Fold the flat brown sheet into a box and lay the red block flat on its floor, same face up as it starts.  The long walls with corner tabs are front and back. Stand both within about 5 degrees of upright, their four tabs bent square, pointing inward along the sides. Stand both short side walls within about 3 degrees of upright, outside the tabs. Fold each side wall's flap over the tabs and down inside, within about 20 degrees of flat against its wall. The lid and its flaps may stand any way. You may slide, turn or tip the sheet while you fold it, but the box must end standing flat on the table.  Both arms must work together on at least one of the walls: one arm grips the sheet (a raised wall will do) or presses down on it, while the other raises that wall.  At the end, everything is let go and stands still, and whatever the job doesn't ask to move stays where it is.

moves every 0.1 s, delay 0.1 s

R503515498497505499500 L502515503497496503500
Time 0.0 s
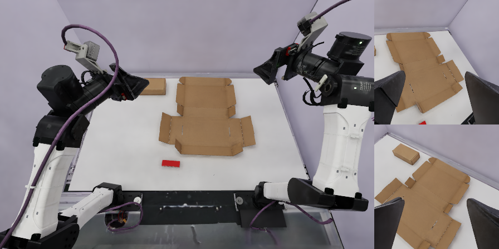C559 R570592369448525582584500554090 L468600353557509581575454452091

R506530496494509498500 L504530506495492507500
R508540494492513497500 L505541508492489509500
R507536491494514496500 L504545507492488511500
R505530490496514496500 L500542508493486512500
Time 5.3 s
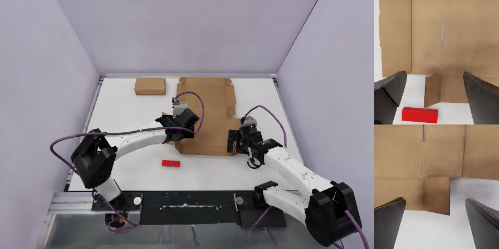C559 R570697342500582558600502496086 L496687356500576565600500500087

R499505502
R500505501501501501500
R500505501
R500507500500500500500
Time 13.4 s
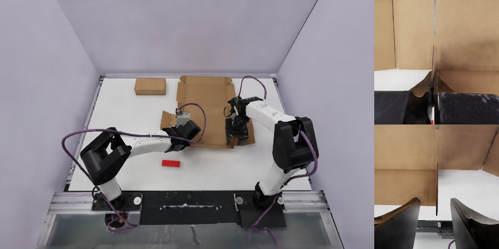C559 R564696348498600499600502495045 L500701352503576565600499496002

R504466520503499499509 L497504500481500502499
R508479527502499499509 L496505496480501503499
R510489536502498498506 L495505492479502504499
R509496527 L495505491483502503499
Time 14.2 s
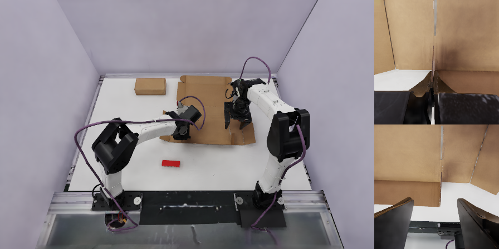C559 R565688366497600505600504496063 L500702355502591541600499498002

R510497544504500498509 L492504490478502504499
R510498542503500498506 L492503490478502504499
R509497528502500498500 L492503489482502504499
R509497529502500497508 L493502493485502503499
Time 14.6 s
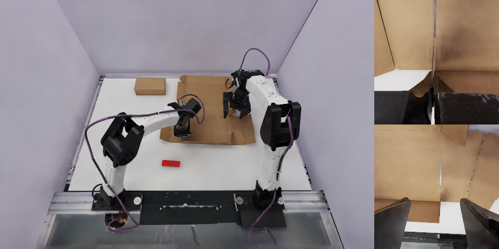C559 R566689382496599510600504496071 L500703356501597526600499499002

R508498527502500497508 L495502496487501503499
R508497533503500498507 L496502500487501502499
R508499530503501498500 L496502502489501502499
R509498517 L495501499491501502499
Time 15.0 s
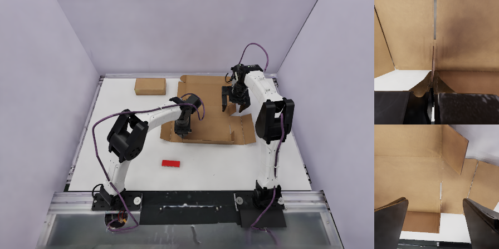C559 R566690393496599514600505497079 L501704358501599516600499499002

R508496512501501498505 L495501497493501502499
R507495510501500498505 L496500495495501502499
R506494512 L496500495496501502499
R507496511 L496500495496501502499
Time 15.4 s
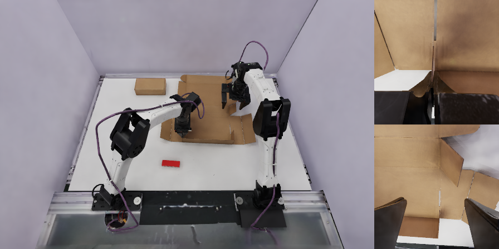C559 R567690397496599515600505497084 L501704359501599513600499499002

R507497509501500498500 L496500495496501502499
R507497507 L495500495496501502499
R507496507 L495500495497500502499
R506494509 L496500497
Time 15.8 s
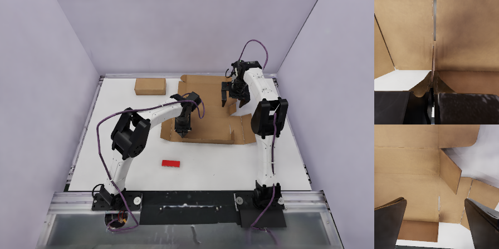C559 R567691400496599516600505497084 L501704358501599512600499498002

R506495505 L497500497
R506496500 L498500499
R506496497
R506495497
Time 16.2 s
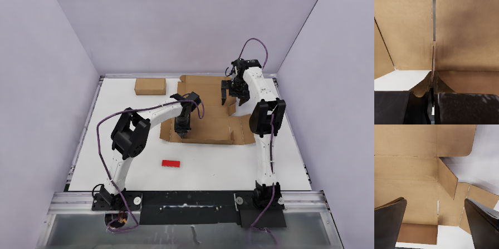C559 R567691402496599516600505497084 L500704358500599510600500498002

R506495498
R506495499
R505495499
R504495500
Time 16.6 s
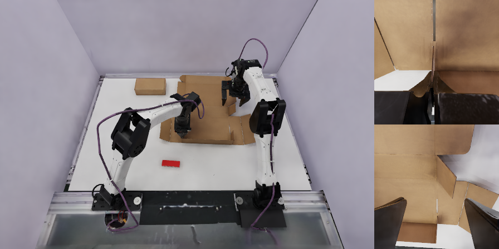C559 R568691402496599515600504497084 L500704358500599510600500498002

R502497501
R501497501
R500497501
R499498501
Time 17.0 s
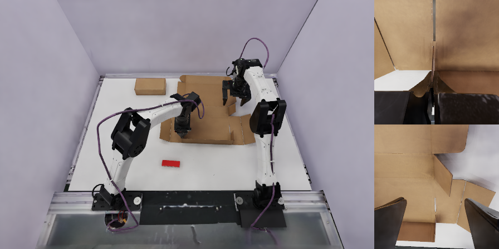C559 R569690402498599515600503497084 L500704358500600510600500498002

hold
hold
R499504504502500500500 L499500500500500500529
R499509507503499500500 L499500500500500500529
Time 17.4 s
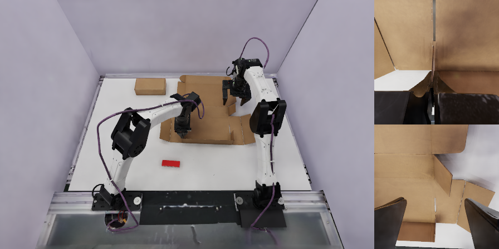C559 R569690402498599516600503497084 L500704358500600510600500498003

R500514508503499500500 L496489498498500501537
R500517507503499500500 L494478496496501502514
R500516507503499500500 L500465503499501500515
R501513508503499500500 L505457510501501498507
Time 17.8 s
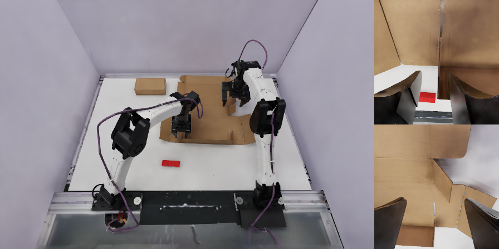C559 R569695402498599515600503497084 L498700357497600507600503499043

R501508509504499501500 L507459512502501497505
R501512509504500501500 L503470522506503498511
R500519507503500501500 L498483530509504499510
R499520506 L496492534511505500507
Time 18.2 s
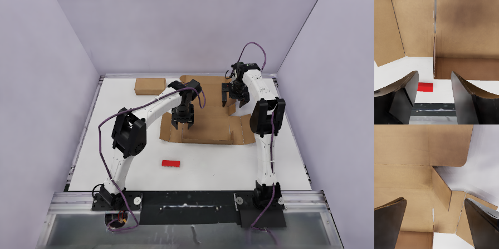C559 R569697403498599516600503498084 L500689363500599513600500498054

R499519504502500500500 L498494541513504499511
R499517503501500500500 L502493546515504497511
R499516501 L507492542514503495508
R499511501 L507493540514503495511
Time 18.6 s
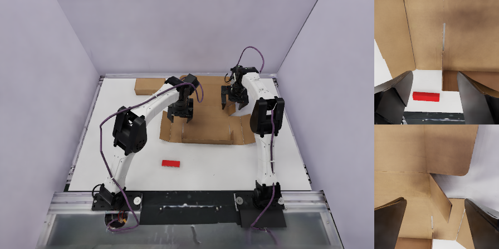C559 R569702403498599516600503498084 L497689373498598521600503496068

R499509501 L507494536513503495510
R499508501 L508495534512503495508
R499507501 L509495532511502495500
R499507501 L509494528510502495500
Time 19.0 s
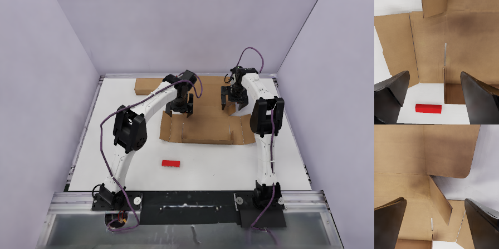C559 R569703403498599516600503498084 L496689381499596528600502496078

R499507501 L509493524510502495506
R499506500 L509493521509502496506
R499504500 L509493521509502496500
L508494521508502496500
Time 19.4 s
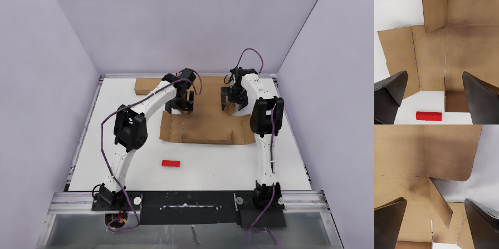C559 R569704403498599516600503498084 L496689385500595532600502495084

L508494522508502495500
L508494520508502495500
L509493517507502495500
L510492514507502496500
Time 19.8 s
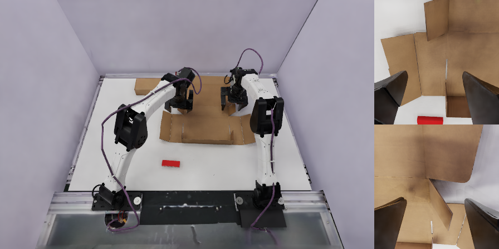C559 R569704404498599517600503498084 L495690388500594534600502495084

L510493511506502496500
L510493511506501496500
L511493510506501496500
L510493509505501496500
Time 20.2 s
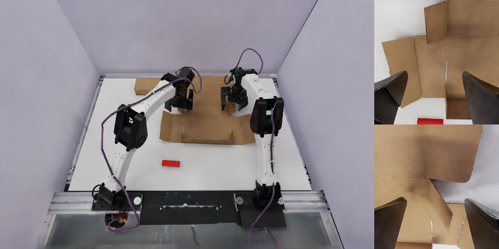C559 R569704404498599517600503498084 L496689389501593536600501494084

L508494506504501497500
L506495503502501498500
L504496501
L503497499
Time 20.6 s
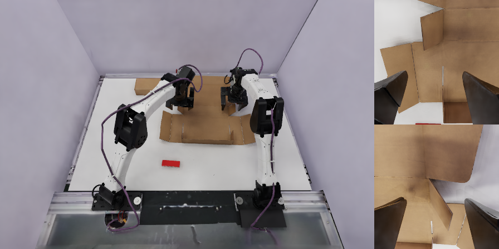C559 R569704404498599517600503498084 L497688392503592540600499494084

L502499498
L501501497
L500501497
L500501497
L500501497
L500501498
L500501498
L500501498
L500501498
L499501498
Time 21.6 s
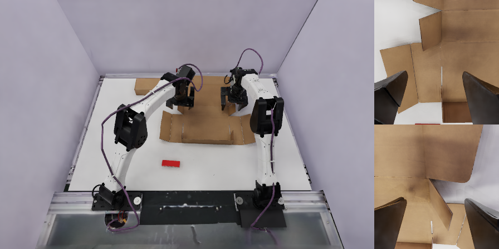C559 R569704404498599517600503498084 L497688392504592540600498494084

L499501498
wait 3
R497500500500500500480
R494499500500500500480
R492499501500500500465 L500501500
R491499501500500500478
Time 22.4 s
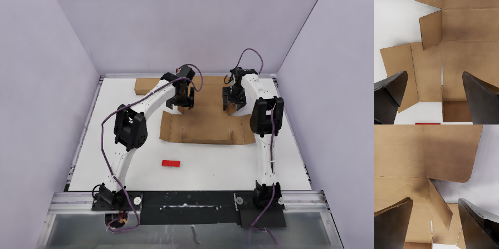C559 R569704404498599517600503498062 L497688391504592540600499494084

R492500501500500500465 L500502500
R492501499499500500479 L500502500
R493501499500500501468 L500503500
R494500499500500501481 L500503500
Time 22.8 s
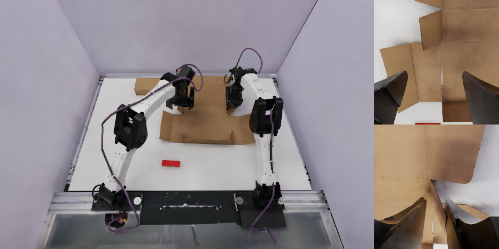C559 R569704404498599517600502498022 L497688391504592540600499494084

R494500499500500501481 L500503499
R495500499500500500495 L500504499
R495498500508500500500 L500503500
R496495502516500500500 L501501501
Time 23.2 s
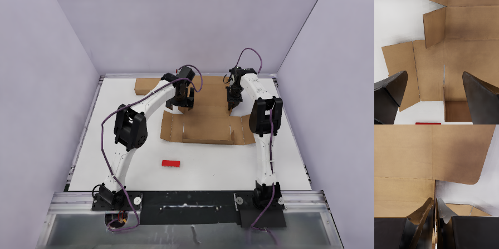C559 R568704404498599517600503498002 L497689391503592539600499494084

R495492503524500500500 L502500502
R495491507528500500499 L502501502
R495488513531500500499 L502500502
R495487515533500500499 L502500502
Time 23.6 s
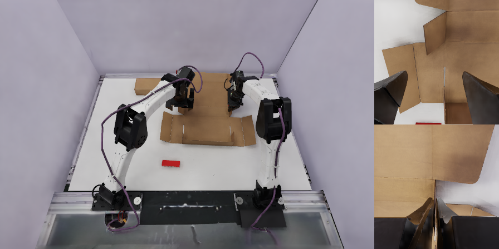C559 R568702401499594534600502498002 L497690391503592538600499494084

R495485517534500500499 L502499502
R495483518535500500499 L502499502
R495484516534500500499 L503508508502500499500
R495485514532500500499 L503516513503500498500
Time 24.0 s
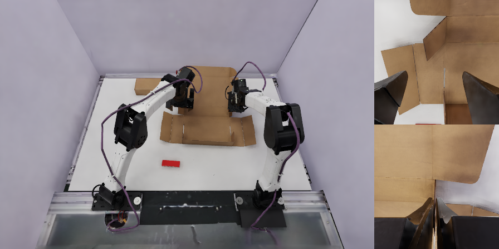C559 R568700399500583555600502498002 L497690391503592539600499494084

R495486515526500500499 L503517514
R496491511521499500499 L501521512
R496495507517499500499 L501521510499500501500
R498498500514499500499 L499521509
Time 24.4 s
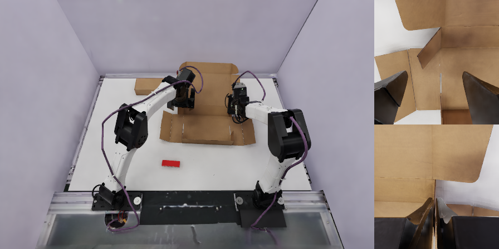C559 R568699398500572570600501498002 L499693393505591542600497494084

R498500497511499500499 L497520508
R498502496508499500499 L498515509
R498502497505499500499 L498509511
R498502497503499500499 L498507512
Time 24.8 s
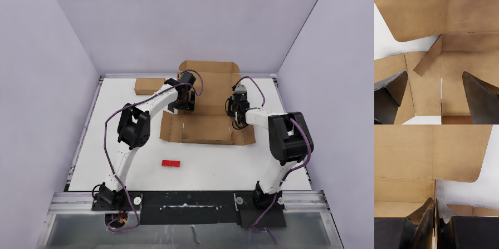C559 R568699397501565576600501498002 L499698393503592539600499494084

R499503498 L498509513
R499503498 L497511513
R498503498 L496510511
R498503498 L495506510
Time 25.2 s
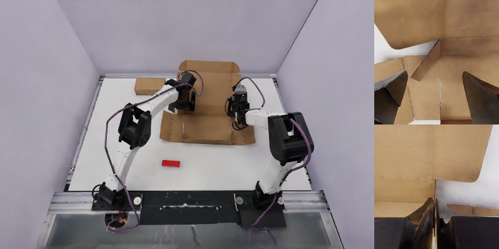C559 R568699397501565576600501498002 L499700395504592539600499493084

R499503498 L496503509
R499503498 L496502509
R498503498 L496502508
R499503498 L495502508
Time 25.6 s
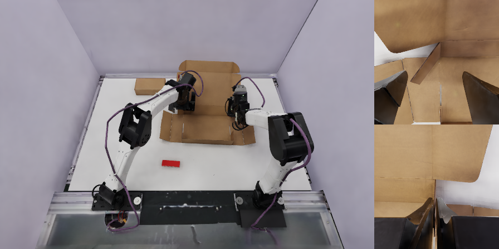C559 R568699397501565576600501498002 L499701395504592540600499493084

R499503498 L496502507
R499503498 L497502505
R498503498 L499502502
R498503498
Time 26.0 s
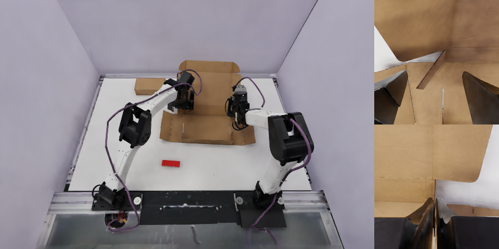C559 R568699397501565576600501498002 L498701397504592540600499494084

R499503498
R499503498
R499503498
R499503498
R499503498
R499503498
R498503498 L504501499499501500480
R498503498 L506503500498501501480
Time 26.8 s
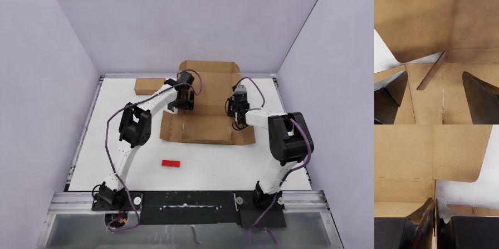C559 R568699397501565576600501498002 L498702397504592540600498494081

R499503498 L510502501499501500465
R499503498 L512502499499501500479
R499503497 L508503495498501501465
R499503497 L506501494498500501479
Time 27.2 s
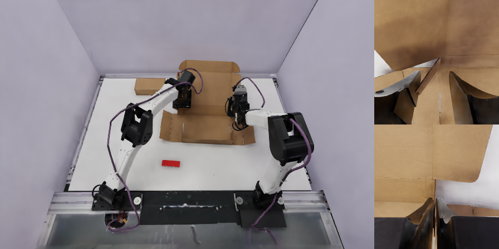C559 R568699398500564577600502498002 L499702400505591541600497494042

R499503497 L505501493498500501485
R499503497 L503502493
R499503497 L502502493
R499503497 L502502493
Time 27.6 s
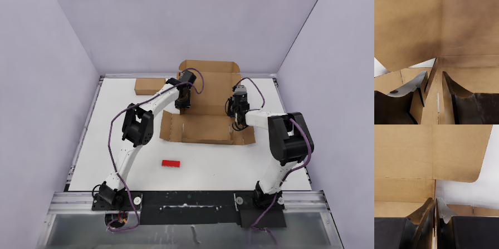C559 R568699398500564577600502498002 L500702400505591541600498493024

R499503497 L502502494498500501483
R499503497 L501501496499500501483
R499503497 L500501498499499500489
R499503497
